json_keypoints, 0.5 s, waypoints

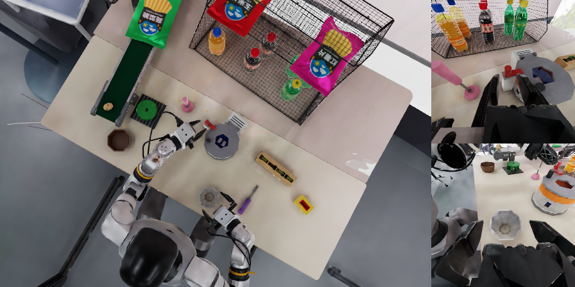R 174 -81 82, 25 81 -53, 96 -29 0, 81. L 391 81 107, 83 -38 -41, -42 -91 1, 31. Camera 263 -42 1268, 8 4 -100, 47 -88 0
{"right": {"points": [144.0, -178.0, 145.1, 126.0, -65.9, 81.6, 222.2, -95.2, 82.1]}, "left": {"points": [291.1, 126.9, 155.6, 380.0, 57.9, 106.9, 401.2, 104.0, 106.6]}}

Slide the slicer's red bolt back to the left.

{"right": {"points": [144.0, -178.0, 145.1, 125.5, -65.7, 81.7, 222.8, -95.3, 82.3]}, "left": {"points": [316.8, 117.9, 143.3, 405.7, 49.1, 94.3, 426.7, 94.9, 94.1]}}
